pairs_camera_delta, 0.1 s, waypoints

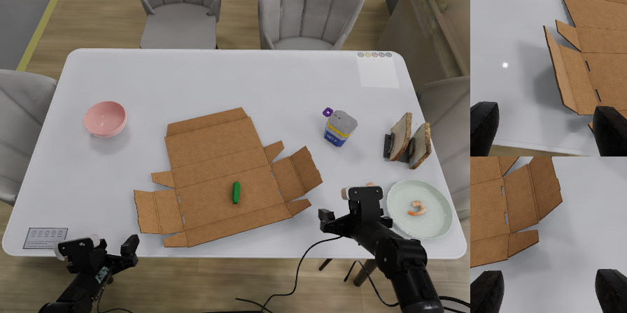R 245 132 762, -15 -16 97, 99 -4 15, 65. L -275 203 763, 11 -38 92, 97 -16 -18, 67. Camera 896, 1 -49 -87

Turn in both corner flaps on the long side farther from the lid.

R: position x=-17 y=-25 z=+44 rotation rx=-21.1 ry=-6.2 rz=-1.1 grip=-10 | L: position x=+34 y=-11 z=+13 rotation rx=-15.8 ry=+7.5 rz=-6.5 grip=-7
